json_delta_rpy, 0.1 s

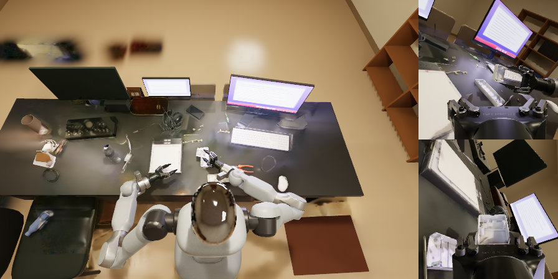R 472 32 108, 68 68 -25, 48 -16 86, 60. L 374 226 126, 56 -80 -20, -63 -57 53, 87. Camera -92 27 1413, 46 -3 -89, -2 -100 2

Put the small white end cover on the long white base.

{"right": {"position": {"x": -4.1, "y": 7.1, "z": 2.1}, "rotation": {"roll": -1.3, "pitch": -2.4, "yaw": 2.9}, "grip": 0.45}, "left": {"position": {"x": 3.3, "y": -6.2, "z": -1.2}, "rotation": {"roll": -1.7, "pitch": 0.9, "yaw": -1.6}, "grip": 0.85}}
